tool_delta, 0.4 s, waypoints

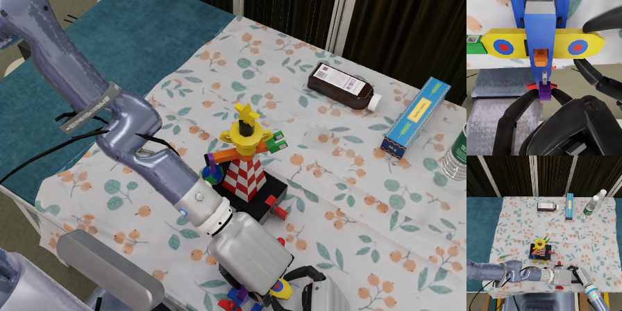R 77 773 271, -79 27 54, 57 2 82, 31, tips -36 69 128, -36 122 136, -33 84 80, -50 84 71, -68 90 65. L 18 743 259, -28 86 -43, 82 -2 -57, 13, tips 45 73 127, 49 111 133, 39 83 79, 54 84 68, 70 91 59. Camera 822, 0 82 57, 100 0 0

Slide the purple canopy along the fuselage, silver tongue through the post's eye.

R500501500500500500469t500499500i500500500r500500500 L507497506497496503487t500500500m500500500
